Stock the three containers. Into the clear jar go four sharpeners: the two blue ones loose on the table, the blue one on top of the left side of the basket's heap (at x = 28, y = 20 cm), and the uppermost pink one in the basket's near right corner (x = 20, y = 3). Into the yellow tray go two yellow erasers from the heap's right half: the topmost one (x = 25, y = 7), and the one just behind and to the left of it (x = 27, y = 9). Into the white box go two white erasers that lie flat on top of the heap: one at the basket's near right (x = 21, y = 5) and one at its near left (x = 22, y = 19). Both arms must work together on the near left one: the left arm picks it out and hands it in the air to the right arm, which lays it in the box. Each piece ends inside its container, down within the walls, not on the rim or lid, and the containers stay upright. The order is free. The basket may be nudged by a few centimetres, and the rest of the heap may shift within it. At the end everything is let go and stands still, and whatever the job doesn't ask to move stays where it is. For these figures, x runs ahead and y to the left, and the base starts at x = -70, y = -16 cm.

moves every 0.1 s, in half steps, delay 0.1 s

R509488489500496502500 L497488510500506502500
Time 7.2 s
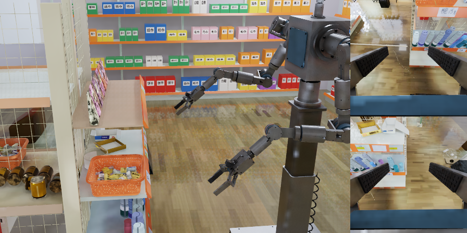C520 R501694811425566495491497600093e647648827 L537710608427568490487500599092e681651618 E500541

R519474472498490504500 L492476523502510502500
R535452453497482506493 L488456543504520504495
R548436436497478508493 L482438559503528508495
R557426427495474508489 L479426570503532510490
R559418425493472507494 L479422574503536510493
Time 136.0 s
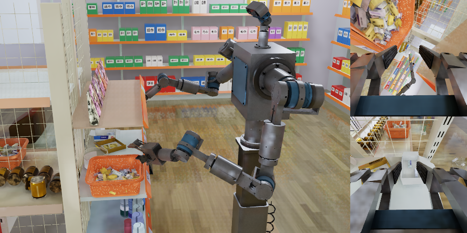C520 R415692767422562493491500600038e559653795 L456673627445531578450414500056e577670542 E500541

done
